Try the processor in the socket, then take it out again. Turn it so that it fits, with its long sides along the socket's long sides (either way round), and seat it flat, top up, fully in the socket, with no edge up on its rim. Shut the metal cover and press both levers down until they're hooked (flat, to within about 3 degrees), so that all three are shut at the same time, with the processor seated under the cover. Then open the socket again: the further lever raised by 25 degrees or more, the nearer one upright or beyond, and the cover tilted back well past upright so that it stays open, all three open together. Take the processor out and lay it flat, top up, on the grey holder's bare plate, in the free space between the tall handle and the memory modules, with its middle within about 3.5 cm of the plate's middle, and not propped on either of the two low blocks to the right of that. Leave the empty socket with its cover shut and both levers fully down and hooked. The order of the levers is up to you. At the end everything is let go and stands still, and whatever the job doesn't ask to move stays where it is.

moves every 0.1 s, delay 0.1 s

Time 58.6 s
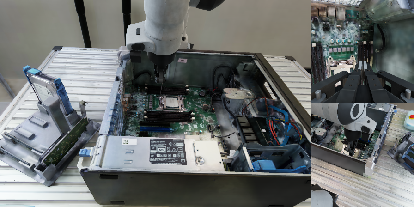C545 R511596374501595533497467594001e523448432

R525507502499502502499
R524511501498502502499
R522514500497502502499
R519517499496503502499
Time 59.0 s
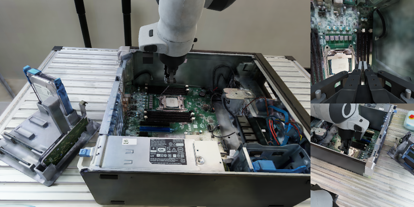C545 R517597375501594533498467594001e524448432

R517520498496503502499
R515522497496503502499
R514524497497502502499
R513524496498502501499
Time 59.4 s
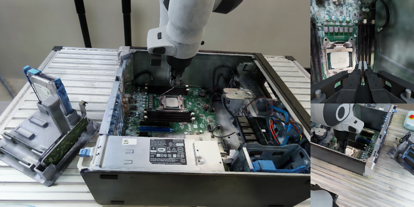C545 R523600375501595531498469595001e525448431

R512523496
R509521496
R507519496499502501499
R506517495499502501499
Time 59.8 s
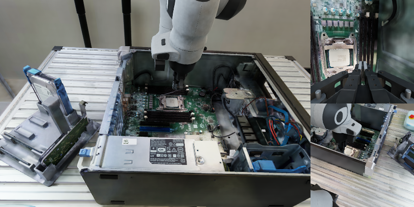C545 R525604376501595531498469595001e525449426

R506516495498503501499
R505516494498503502499
R505515494498502502499
R505515494
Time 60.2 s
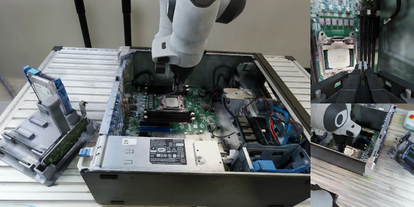C545 R526606376501595531498469595001e525450424

R504515494
R504515494
R503515494
R503513494
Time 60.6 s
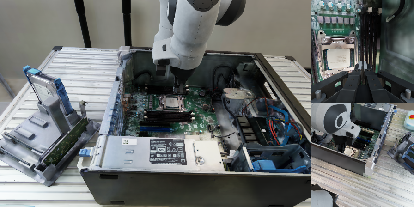C545 R526608376501595530498470595001e525450422

R503511494
R503510493
R503509493
R503509493
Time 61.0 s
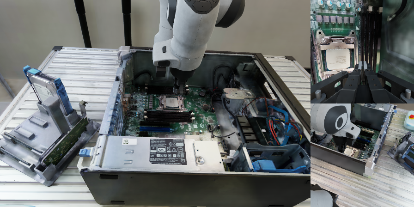C545 R526609376501595530499470595001e525451420

R502508494
R501505494
R500503495
R500503495
